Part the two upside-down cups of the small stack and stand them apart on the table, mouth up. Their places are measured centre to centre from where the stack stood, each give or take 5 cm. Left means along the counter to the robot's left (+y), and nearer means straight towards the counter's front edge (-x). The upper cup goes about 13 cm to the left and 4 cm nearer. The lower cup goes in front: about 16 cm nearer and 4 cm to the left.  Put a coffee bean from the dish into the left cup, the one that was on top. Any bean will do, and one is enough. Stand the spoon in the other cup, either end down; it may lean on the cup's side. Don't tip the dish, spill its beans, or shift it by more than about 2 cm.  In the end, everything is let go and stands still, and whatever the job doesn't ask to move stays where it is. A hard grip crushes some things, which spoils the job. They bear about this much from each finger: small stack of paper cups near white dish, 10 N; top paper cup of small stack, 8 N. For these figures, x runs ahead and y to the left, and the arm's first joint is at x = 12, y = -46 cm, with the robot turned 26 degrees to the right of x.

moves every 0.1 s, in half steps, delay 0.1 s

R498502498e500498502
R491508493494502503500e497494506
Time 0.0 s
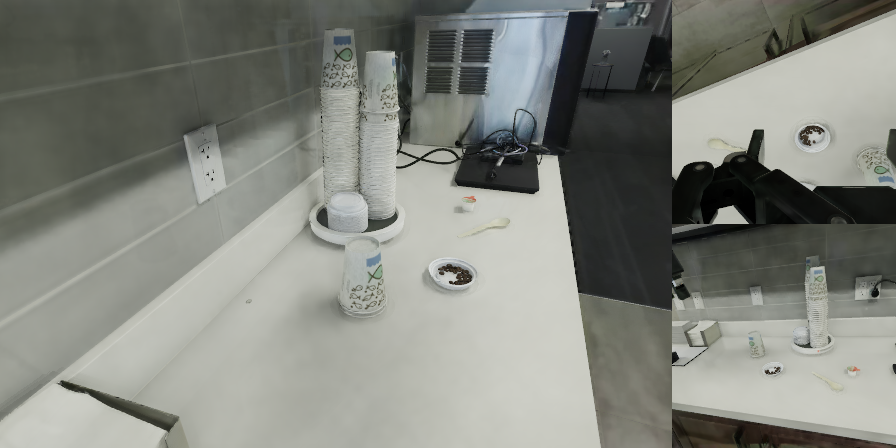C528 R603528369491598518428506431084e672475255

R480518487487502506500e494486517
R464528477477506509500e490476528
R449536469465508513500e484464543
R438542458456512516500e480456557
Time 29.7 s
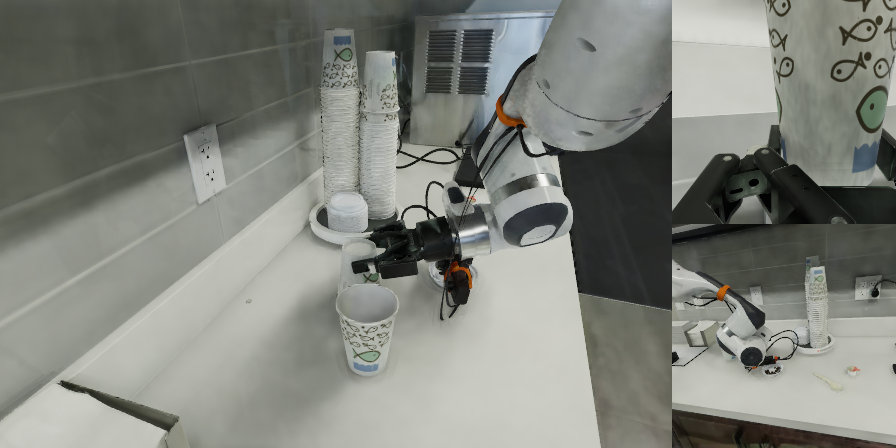C528 R502596399402522500500500400062e570494316

R503530494
R503530494
R503530494
R505500495
R507470495500498500500
R513444494
R517420492
R536404483
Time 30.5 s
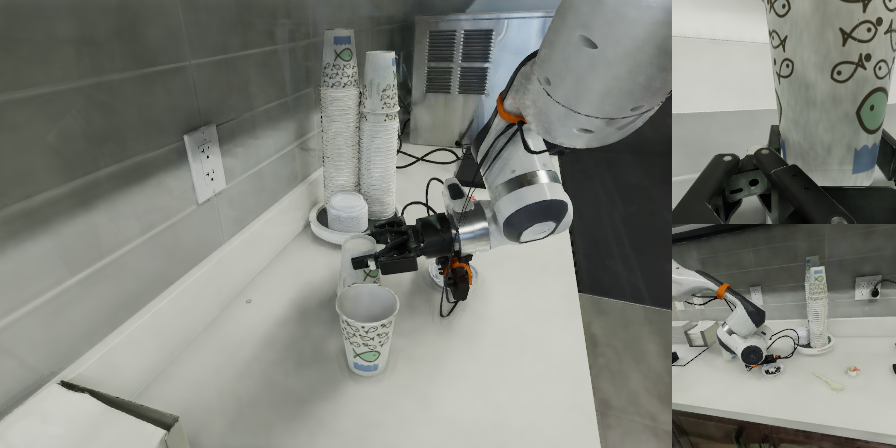C528 R502592400402522500500501400062e571492315

R555396476
R575404471
R584416468e576412481
R566442469e559434488
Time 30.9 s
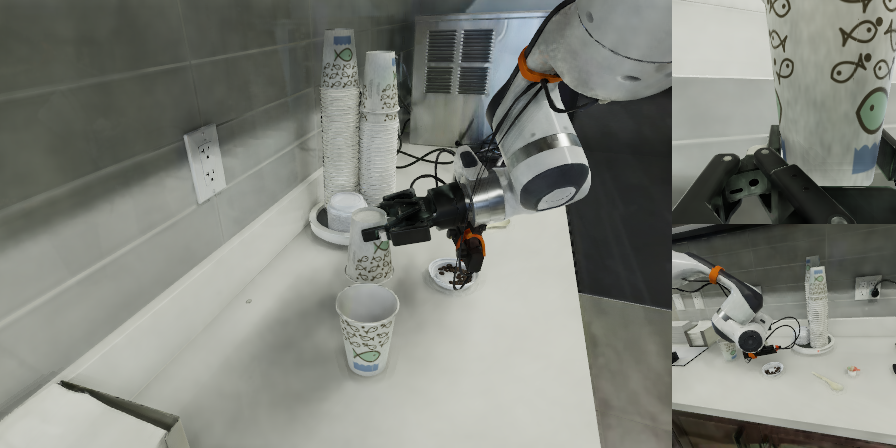C528 R509578401403523501500502400062e577484312

R544466468494498503500
R522484467494496503500
R512494468496494503500
R508496473498494502500
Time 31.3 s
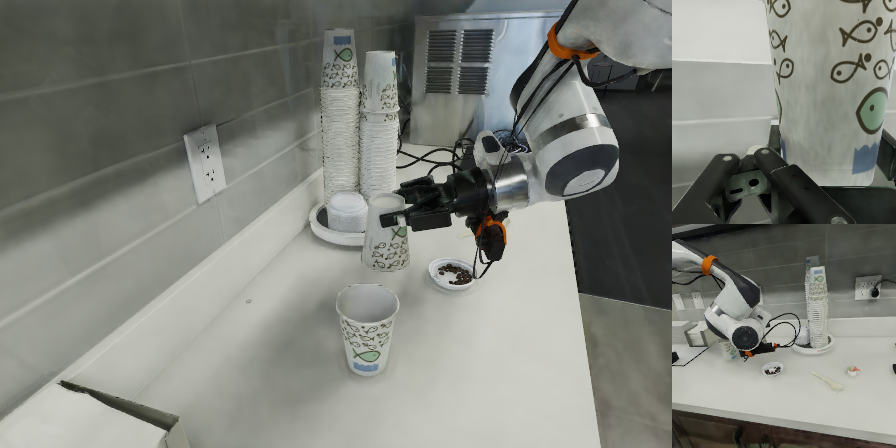C528 R513575400403522502498501400062e581479311

R509494475498494502500
R507492479
R506488485
R505490491
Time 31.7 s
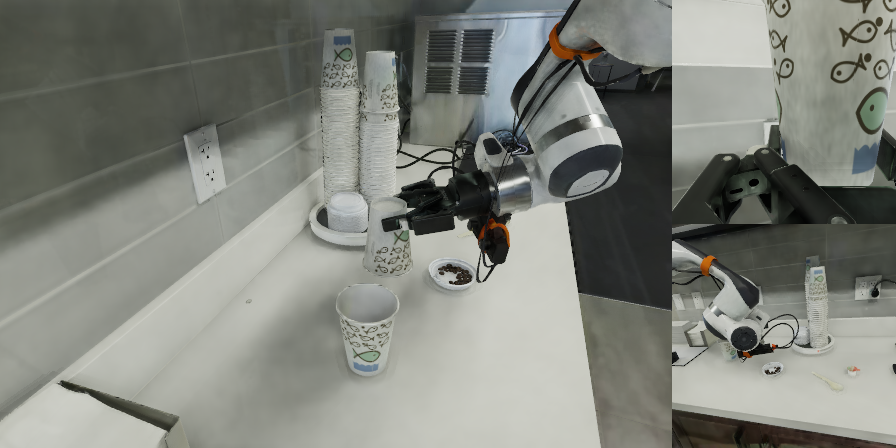C528 R514575397403522499500499400062e582478311

R504494497
hold
hold
hold
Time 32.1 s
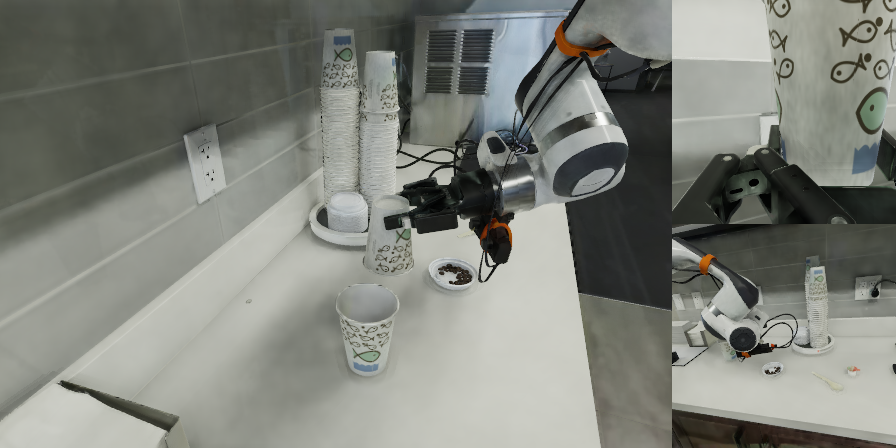C528 R514574396402521499501500400062e583477311

R501502504
R501502504
R501502504
R500502502
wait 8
R498502502453510498500
R498502502407520499500
R498502502370528498500
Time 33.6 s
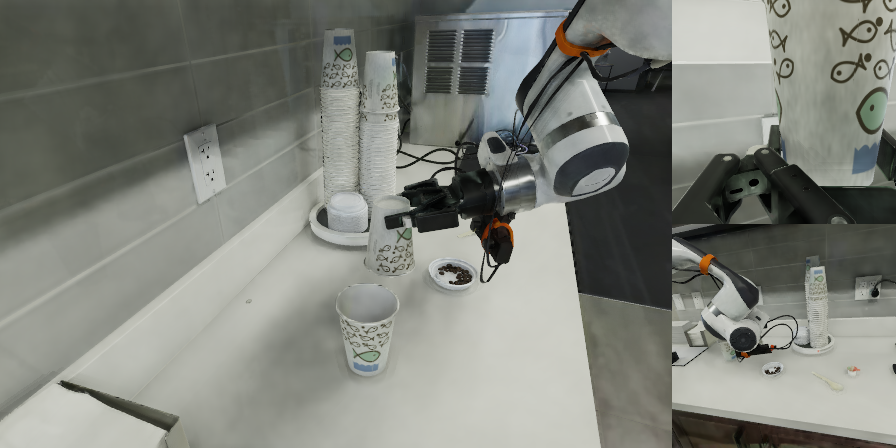C528 R515575396402522499498483401062e583477312

R494498503352534498500
R492492503344536499500
R490486503342538500500
R490484503340538500500
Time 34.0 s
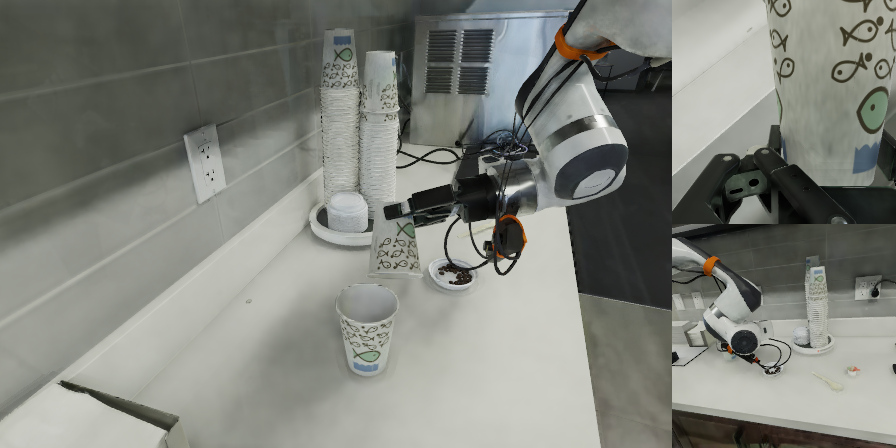C528 R515576396402522498484421441062e586475315

R490484503340538498500
R490486501340538498500
R490486501342536498500
R492488501383528498500
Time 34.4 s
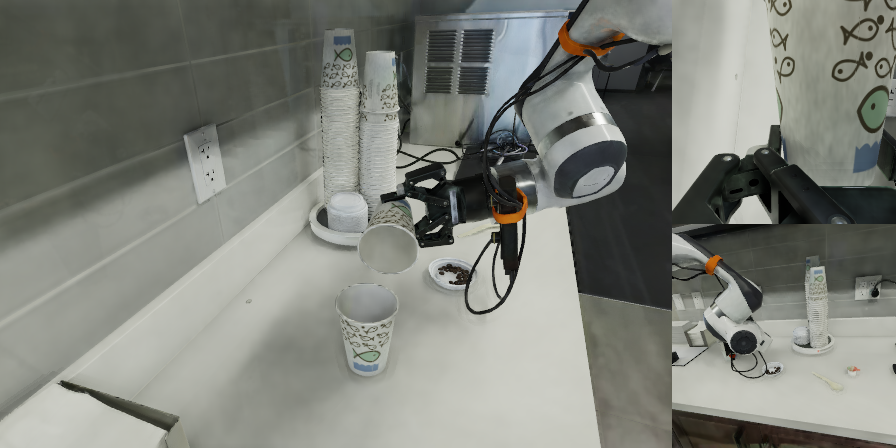C528 R515576397402521498479404517062e591473318

R492490501383528498500
R494492501370530496500
R494494499356532496500
R492492499389526497500
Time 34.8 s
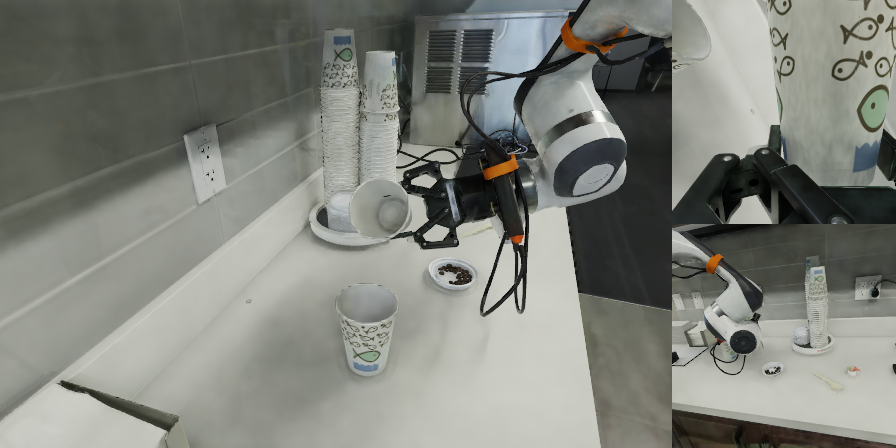C528 R515576397402521498484433572062e593471320

R492490501384528496500
R507510481411532496500
R523528460433536495500
R530532451455536496500
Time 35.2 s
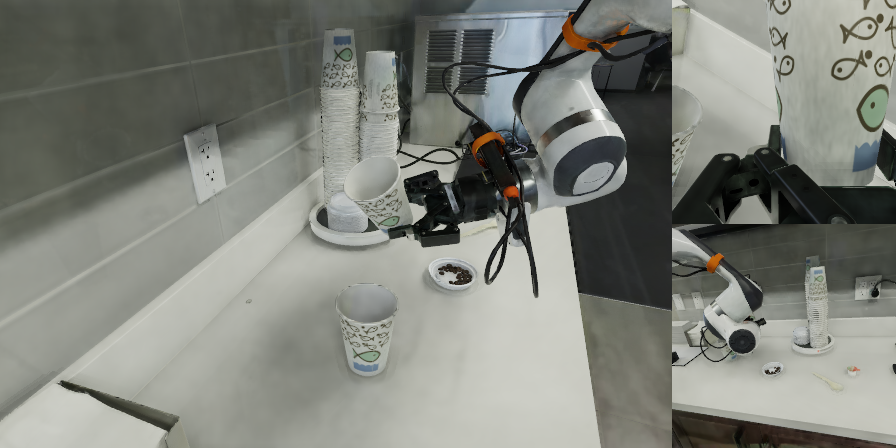C528 R516577396403522501494471595062e596470320

R537544444465538497500
R536552442467540494500
R533554447471538494500
R531564449473540494500
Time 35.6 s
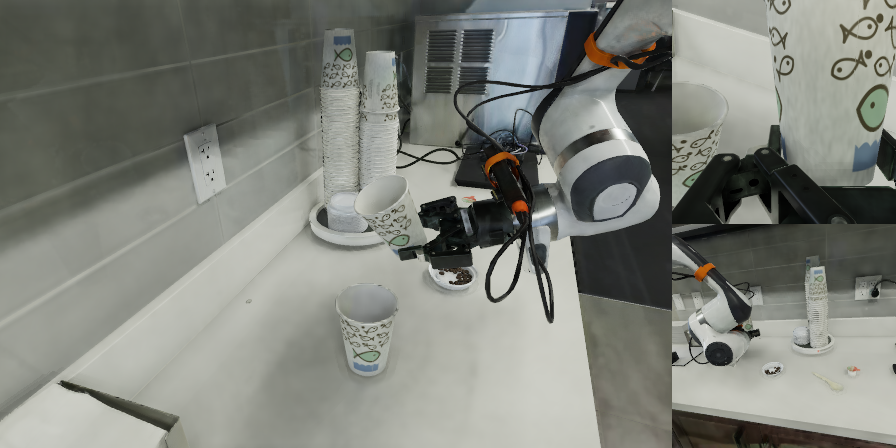C528 R521586390404525514510484598062e598468318

R530572453473540494500
R529570460475538493500
R530580466477534493500
R528590472479532493500
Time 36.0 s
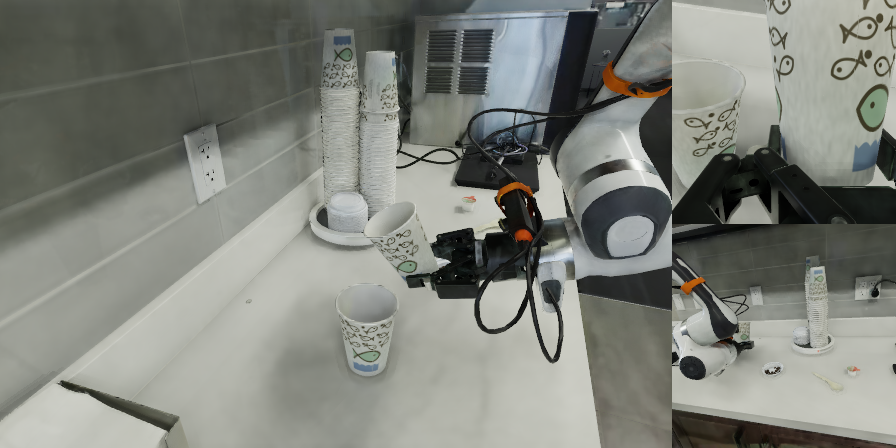C528 R525595384408529527526493596062e596468316

R527590478483528492500
R527588478485520494500
R529580480490512497500e452540515
R534560483492508499500e469530521
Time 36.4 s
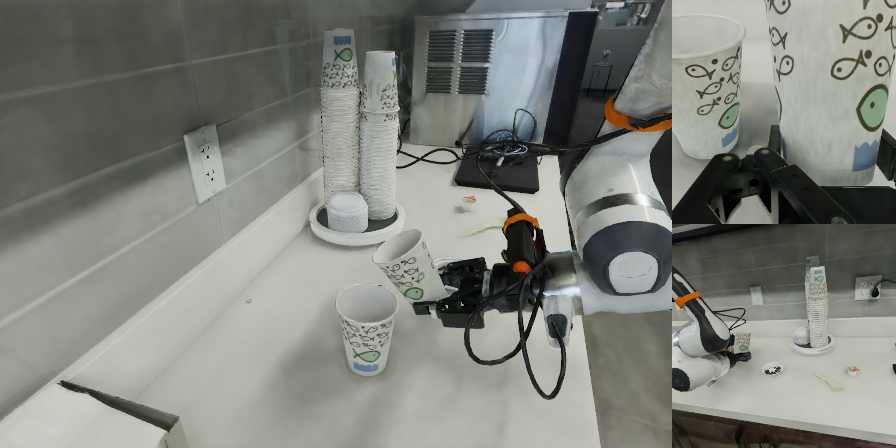C528 R529606381412533533534497594062e590472316

R537544489492508501500
R539528491494508501500
R535518487496508501500
R534516481496506501500
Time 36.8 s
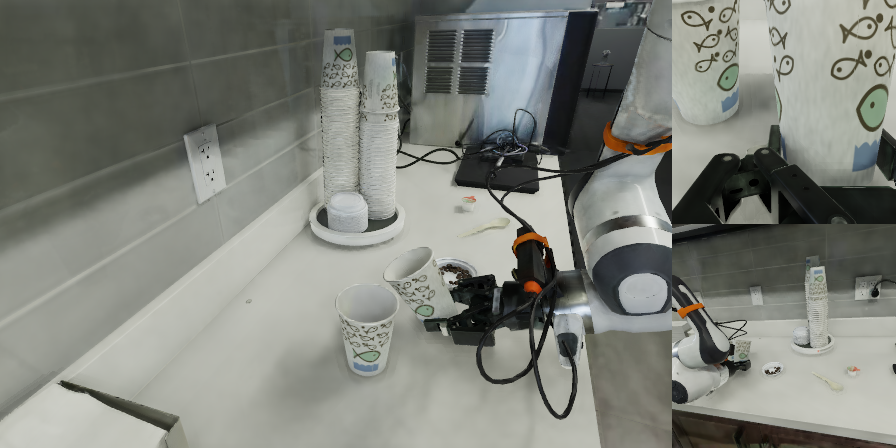C528 R534611380412534533535499594062e587476319

R533516479496506501500e511498523
R534516481e514498526
R532514483
R530512486
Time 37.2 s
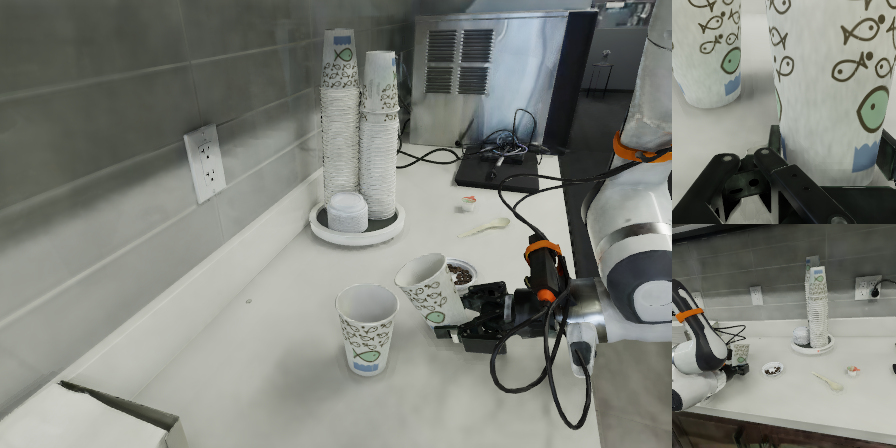C528 R537613378412533534536499593062e587476320

R526512482
R524512481
R523512479e513498522
R522512481e516498526
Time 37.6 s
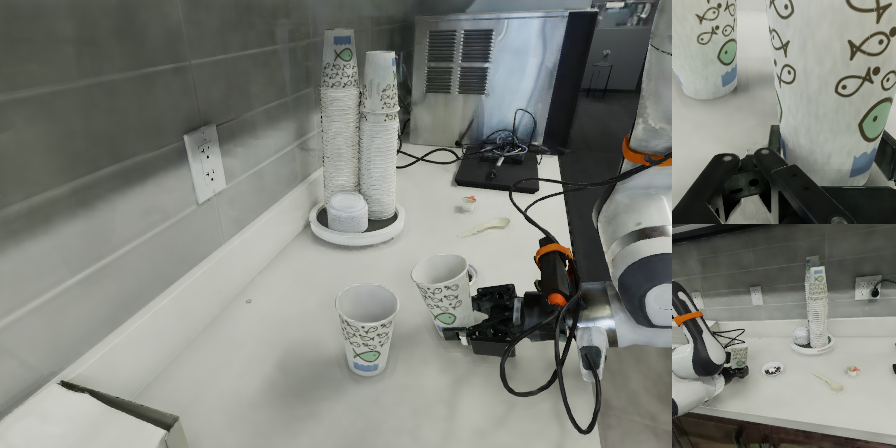C528 R540614378413533535537499593062e588476323

R516510484
R512506488
R506502487
R504502485
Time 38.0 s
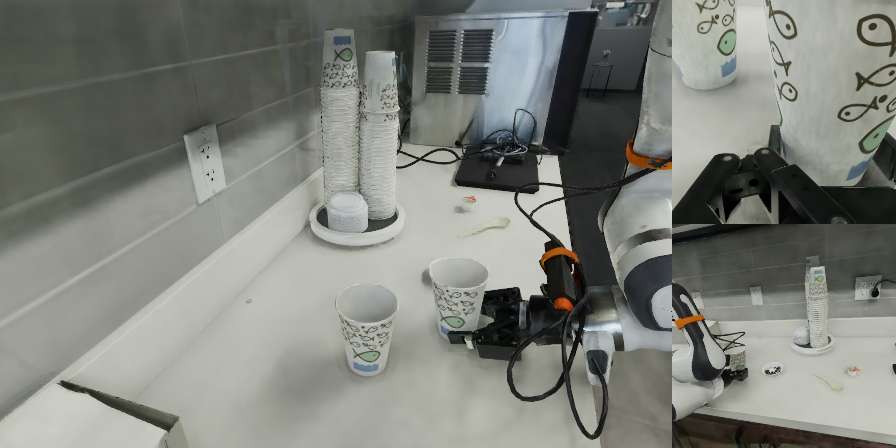C528 R542615377413534535537499593062e589476325

R504502485
R504502485
R505500489
R503498494
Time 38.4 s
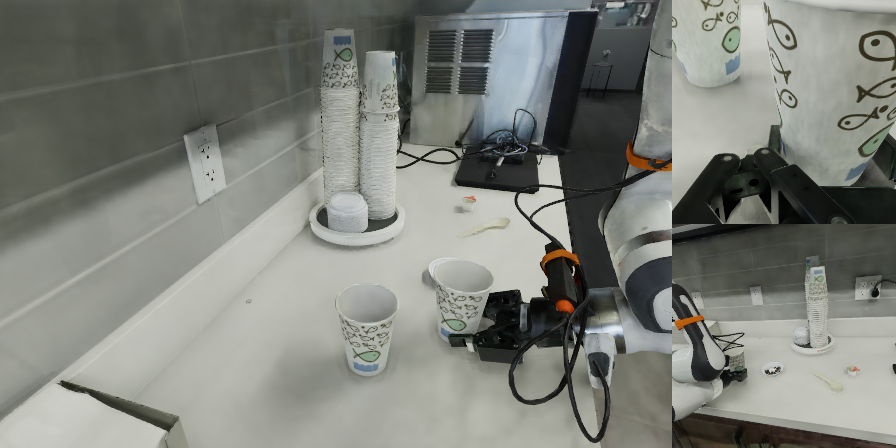C528 R542616376413534535537500593062e589476325

R502496498
R500494500
R500494500
R500496500
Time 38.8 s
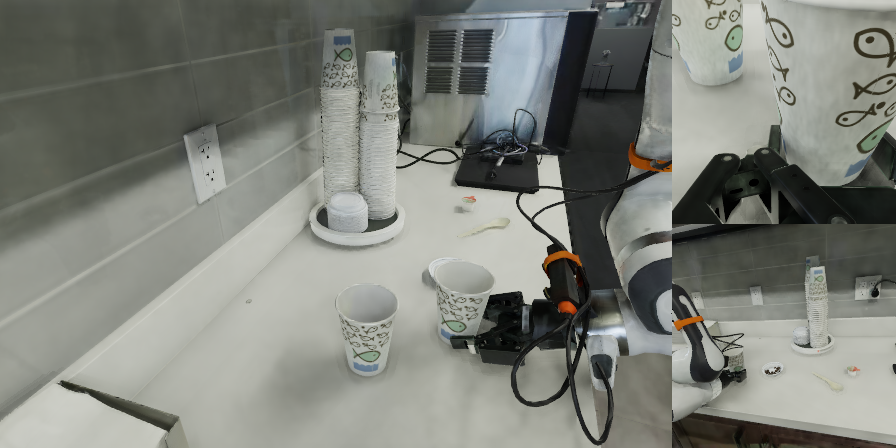C528 R542615376413534535537500593062e590476325

hold
hold
hold
hold
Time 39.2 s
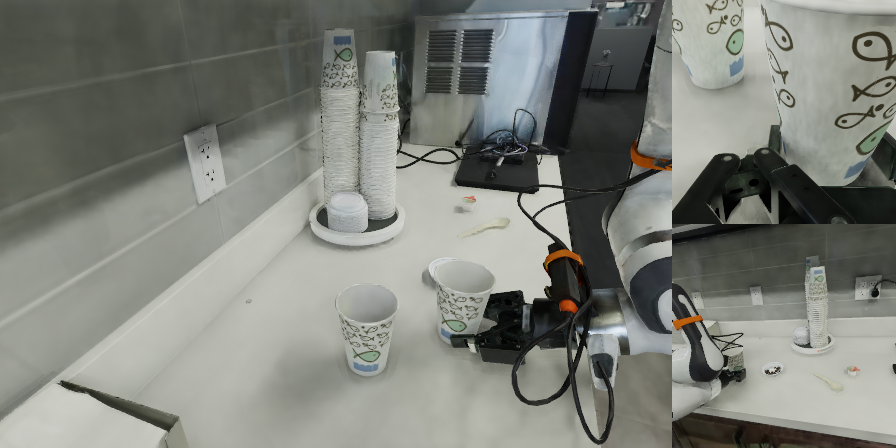C528 R542615375413534535537500593062e590476325

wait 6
R500502502502500500522
R500502502502500500522
R500502502500500500520
R500502502500500500511
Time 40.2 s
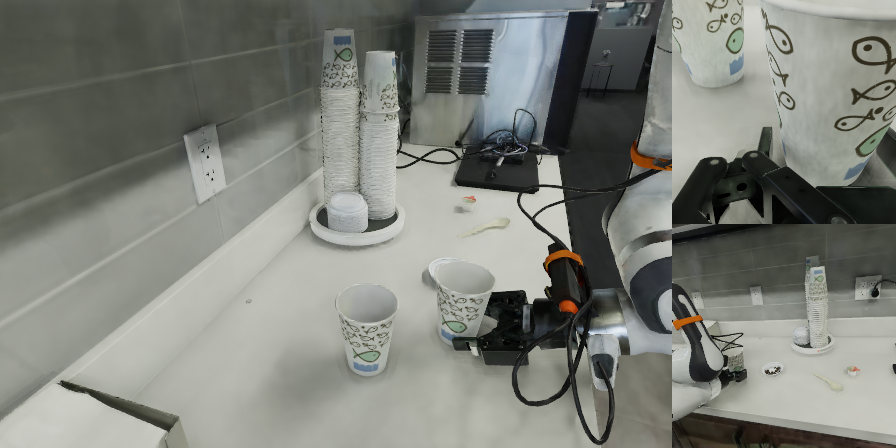C528 R542615375413534535537500593082e590476325

hold
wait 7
R521494493
R544484484
R569476472
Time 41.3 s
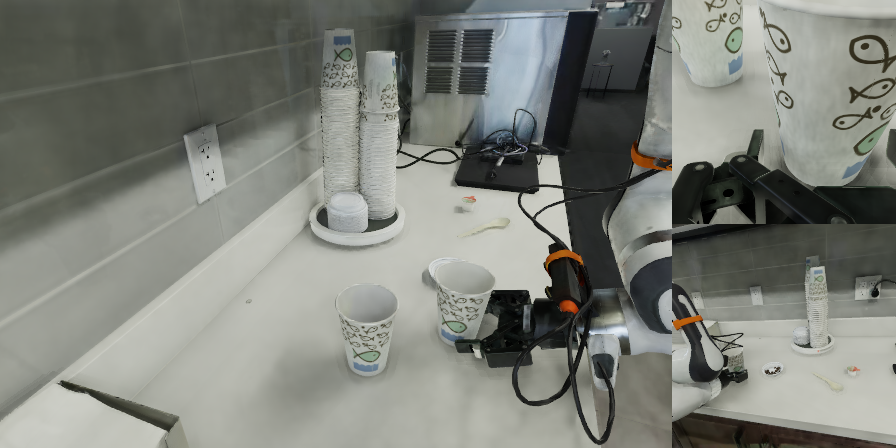C528 R544616375413535535538500593084e591475325

R584462462
R576454463
R560448480508486497500e589446500
R542446496512474488500e602440492
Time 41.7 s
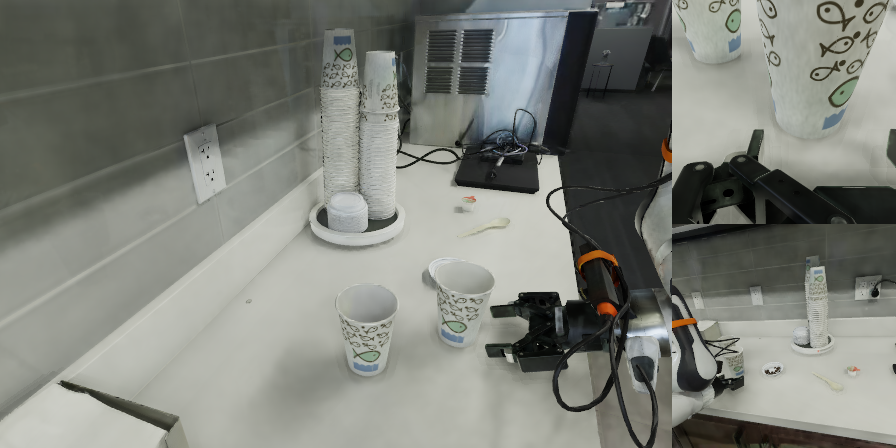C528 R555614372414537534536499593084e596472326

R533446518515464480500
R526446531519460475500
R519448538520458473500
R515454538520458473500
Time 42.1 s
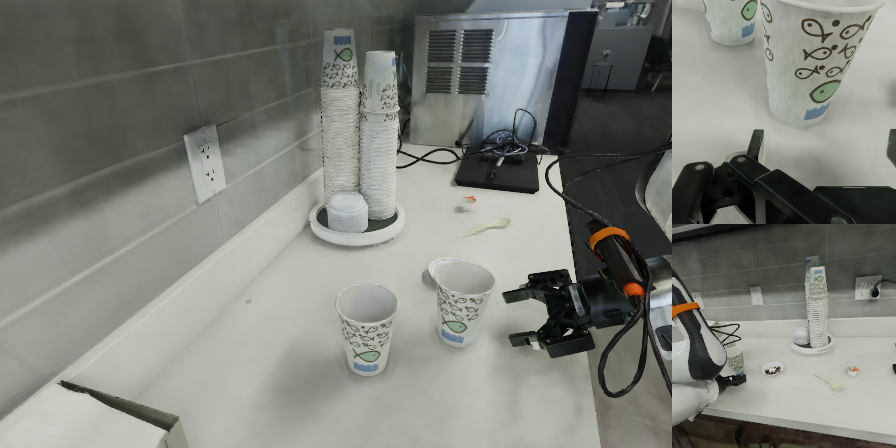C528 R561609376414546521517488598084e607466325

R511460539520458471500
R511466539520458469500
R507472539518458469500
R504474542516458470500
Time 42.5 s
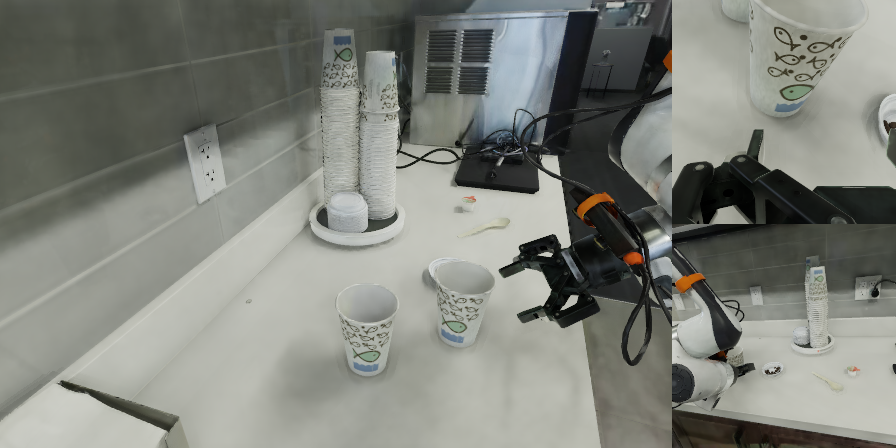C528 R564605383419558509493476597084e616462323

R500478542516458468500
R498480545516458468500
R496484545515458466500
R496486547515460466500
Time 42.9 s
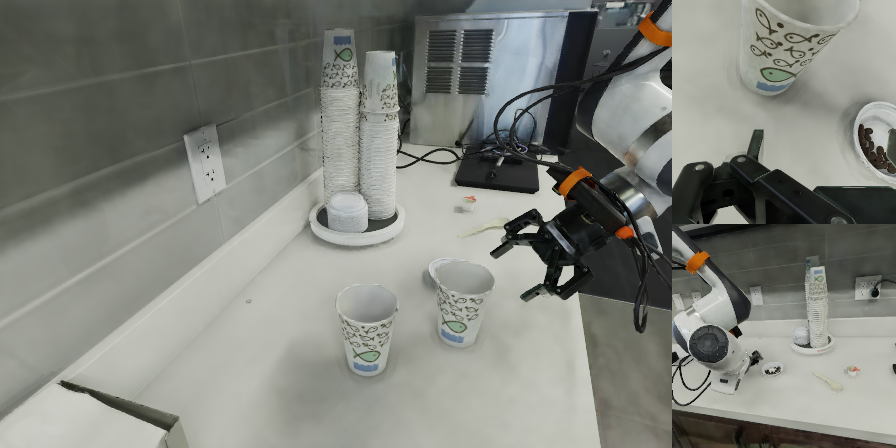C528 R564602390429570498468470590084e617461322

R494490547515460466500
R495496549515460466500
R495502551515460464500
R495508553517460461500
